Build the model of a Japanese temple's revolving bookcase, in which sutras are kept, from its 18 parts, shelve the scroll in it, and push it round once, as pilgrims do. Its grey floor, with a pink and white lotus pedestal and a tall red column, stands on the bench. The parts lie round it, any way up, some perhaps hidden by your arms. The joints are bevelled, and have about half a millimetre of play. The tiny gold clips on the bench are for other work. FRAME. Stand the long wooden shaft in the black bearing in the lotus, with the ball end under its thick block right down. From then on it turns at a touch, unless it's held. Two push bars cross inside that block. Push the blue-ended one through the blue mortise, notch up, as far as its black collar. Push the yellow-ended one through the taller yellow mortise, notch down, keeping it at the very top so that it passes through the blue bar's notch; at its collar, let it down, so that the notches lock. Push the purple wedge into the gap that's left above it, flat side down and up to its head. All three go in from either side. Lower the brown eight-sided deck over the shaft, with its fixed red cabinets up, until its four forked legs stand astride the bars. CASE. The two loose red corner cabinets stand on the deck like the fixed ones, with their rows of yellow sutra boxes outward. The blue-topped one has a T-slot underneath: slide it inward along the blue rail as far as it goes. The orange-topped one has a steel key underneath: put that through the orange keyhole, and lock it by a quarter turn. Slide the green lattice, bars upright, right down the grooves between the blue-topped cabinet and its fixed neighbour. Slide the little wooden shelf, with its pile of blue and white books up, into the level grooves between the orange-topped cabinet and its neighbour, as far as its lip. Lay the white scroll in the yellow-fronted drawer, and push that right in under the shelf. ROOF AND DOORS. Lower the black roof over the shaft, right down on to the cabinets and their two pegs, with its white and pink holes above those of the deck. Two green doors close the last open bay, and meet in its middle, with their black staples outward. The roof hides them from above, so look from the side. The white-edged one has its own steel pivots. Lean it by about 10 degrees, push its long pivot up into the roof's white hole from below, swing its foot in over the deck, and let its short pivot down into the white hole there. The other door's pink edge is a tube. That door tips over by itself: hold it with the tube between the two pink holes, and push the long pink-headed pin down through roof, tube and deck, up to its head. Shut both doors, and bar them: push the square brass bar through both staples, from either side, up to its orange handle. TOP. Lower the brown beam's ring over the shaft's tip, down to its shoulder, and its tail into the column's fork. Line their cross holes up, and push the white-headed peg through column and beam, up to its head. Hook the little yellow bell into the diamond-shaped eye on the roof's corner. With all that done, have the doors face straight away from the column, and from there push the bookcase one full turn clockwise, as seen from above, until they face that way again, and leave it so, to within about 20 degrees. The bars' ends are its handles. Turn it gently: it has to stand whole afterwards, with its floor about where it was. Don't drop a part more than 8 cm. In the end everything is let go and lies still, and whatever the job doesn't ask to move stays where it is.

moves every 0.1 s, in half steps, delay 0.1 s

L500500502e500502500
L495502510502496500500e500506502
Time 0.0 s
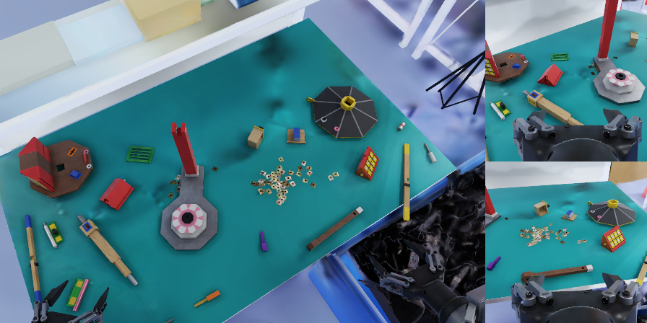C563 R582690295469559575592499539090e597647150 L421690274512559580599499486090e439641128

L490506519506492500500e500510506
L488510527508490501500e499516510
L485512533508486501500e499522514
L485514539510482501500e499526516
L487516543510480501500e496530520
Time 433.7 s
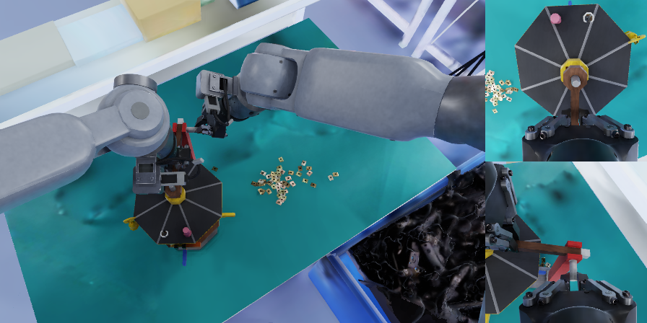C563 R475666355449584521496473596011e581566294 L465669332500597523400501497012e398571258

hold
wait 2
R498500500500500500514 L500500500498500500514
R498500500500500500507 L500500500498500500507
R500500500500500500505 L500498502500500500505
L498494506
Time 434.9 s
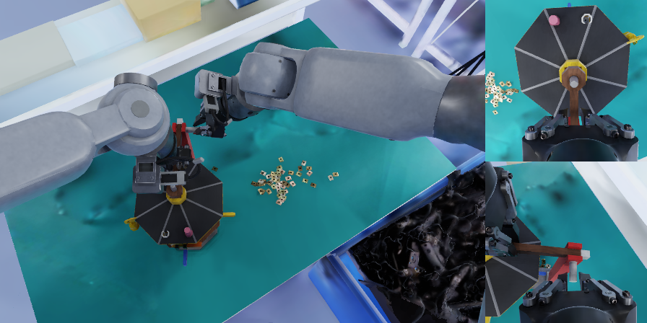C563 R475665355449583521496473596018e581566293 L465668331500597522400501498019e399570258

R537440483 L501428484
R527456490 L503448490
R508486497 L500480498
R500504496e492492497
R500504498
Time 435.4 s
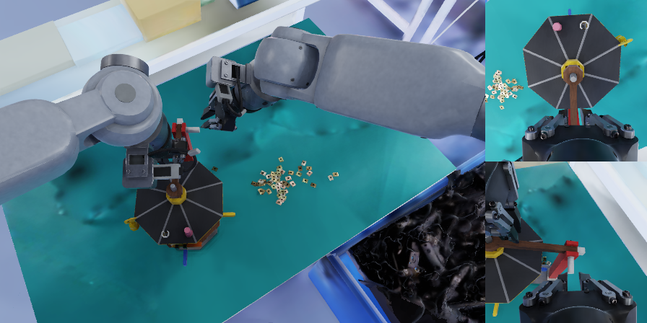C563 R480657353449583521496473596018e587561289 L466658330500597523400501498019e398566254

hold
hold
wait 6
L473494492496488496500
L445488484493476491500
L446488492495478492500
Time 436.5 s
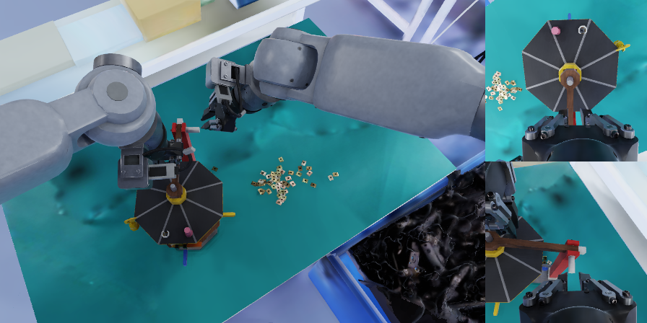C563 R480657353449583521496473596018e586560289 L462658328501598520400503493019e396566252

L451492488493478489500
L444494477489472487500
Re490488495 L436494477487468485500
Re490486495 L442496475487470483500
L448500476487470481500
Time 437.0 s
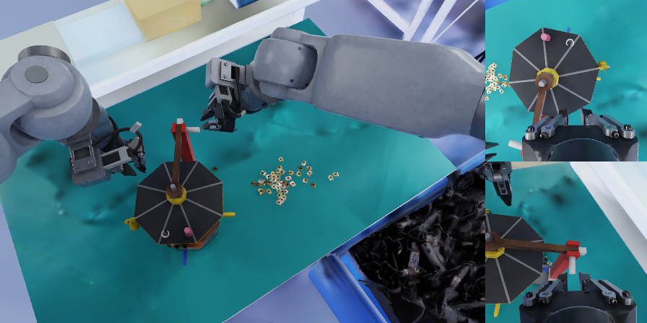C563 R479657353449583521496473596018e586559289 L449656322509599512406512469019e387569241

L452502476487470481500
R523518490486508505482 L456504478487472481500e477510458
R546536482473516510482 L460506479487472481500e479510458
R539530489479514506489 L473504490493482487500
R534532481479512506500 L475504488493482487500
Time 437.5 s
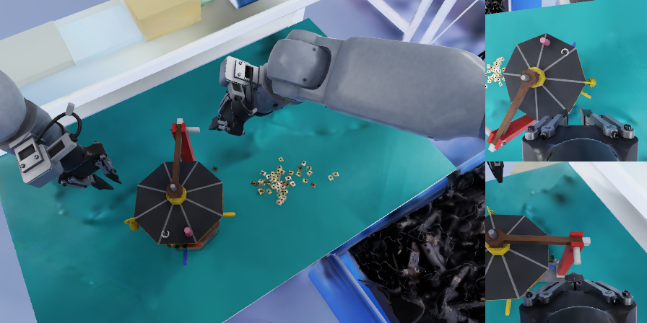C563 R485661351447583516503483598000e589562289 L438657316523597504419522446019e381573231

R534536471473514510500 L475504484489478481500
R549552468467518513500e538528499 L463510483488472477500
R543554463465518513500e536530499 L465512485490472477500
R539554461467518513500 L465514485490472477500
R535554461467518515500 L467512485488472477500e489518467
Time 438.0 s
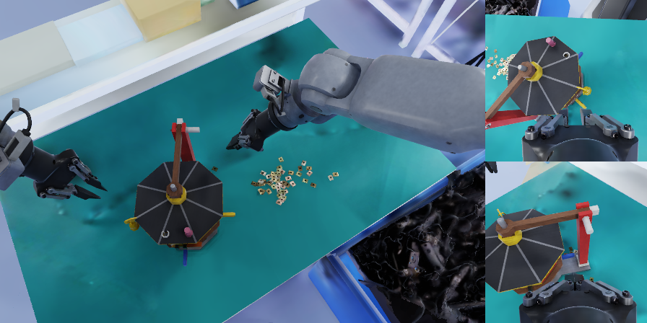C563 R494671344440580503516509598000e598569288 L432658311540592503436530429019e377579223

R529556458469516518500 L465514487488472477500e490516469
R525558458468516520500 L464512493492472477500
R516538473481510513500 L476508498495484488500
R514540477483512511500 L476510498495484488500
R506544470479514516500 L474510496493480481500
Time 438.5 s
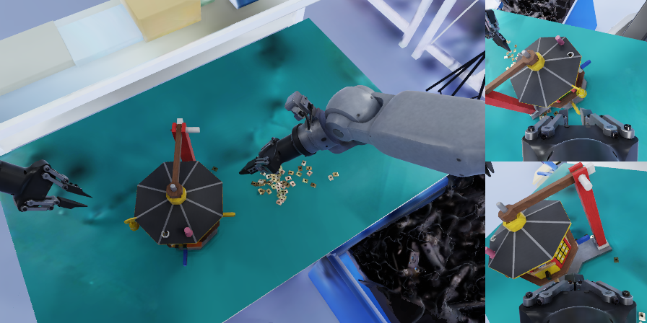C563 R500683335430571493525534590000e607581288 L425661309555584505457533416019e374584215

R512546473481512513500 L472514496495482486500
R508548475485512513500 L472514498495482488500
R502546478487514517500 L474510500495480486500
R506556472483514515500 L468516497495480486500
R502544480487512511500 L476512498497486490500
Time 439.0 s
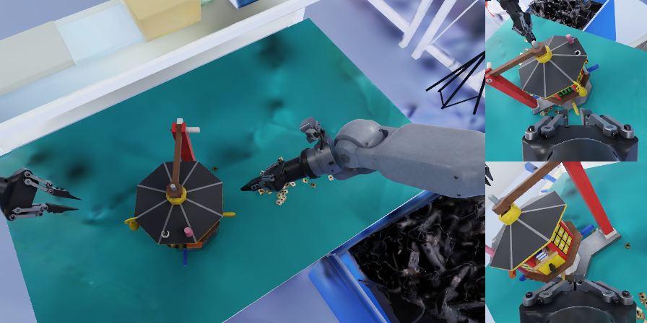C563 R501694328420559491529551581000e612591287 L419663308564576511476534409019e373589210

R499536488493512509500 L480510500497488492500
R499528492495510508500 L484508503498490494500
R499522490496508506500 L484508501498492494500
R498516496496506506500 L488506501498492496500
R498514496496504506500 L490506499498494498500
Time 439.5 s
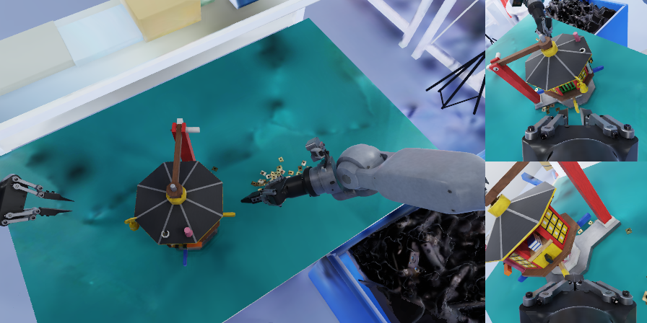C563 R501702324416553494531558576000e613599287 L415665307568572515486533407019e372591207

R500512500 L492504499498496498500
R498510500500504502500 L492504501498496496500
R498508500500506504500 L492506501
R498508496498504504500 L492506499498496498500
R500508498 L494504500
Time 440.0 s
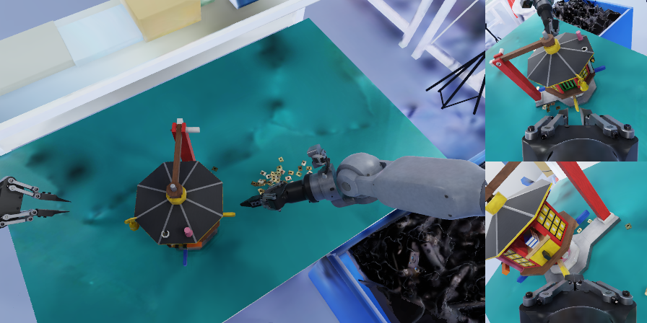C563 R500705323414551496532560574000e614602287 L413665307570570517490532406019e372592207

L496504500
R498500504
R498498504
R498498504
hold
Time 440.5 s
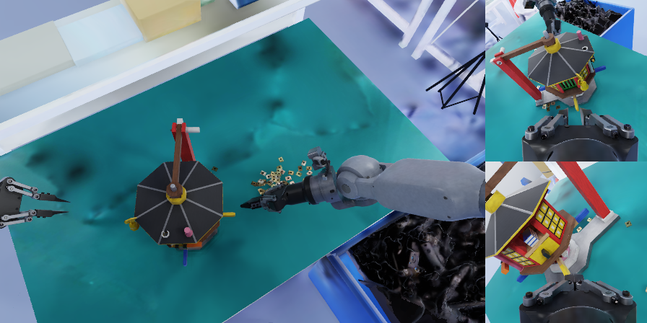C563 R500706323414550496532560573000e613603287 L413666307570570517491532406019e372592207

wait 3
R482510501500502502500
R464522499
R454530492
R454528496
R474516494
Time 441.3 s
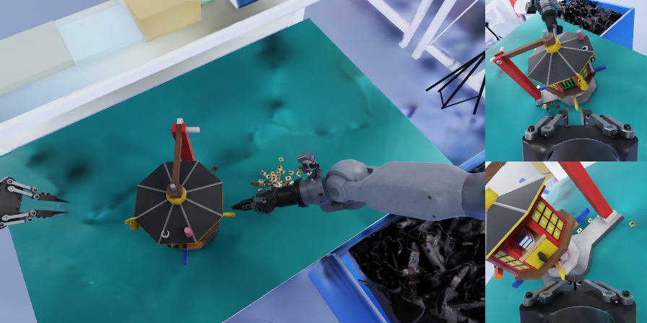C563 R494710323413550497532561573000e610606289 L413666307570570517491532406019e372592207

R493506487
R501500482
R502500474
R503500466
R503500462
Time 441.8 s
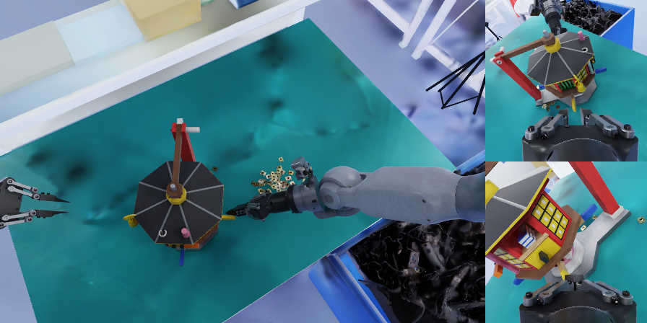C563 R491711319413550497532561573000e609607290 L413666307570570517491532406019e372592207

R496498452500498498500
R492498443
R483494438
R479498438498498500500
R473498442
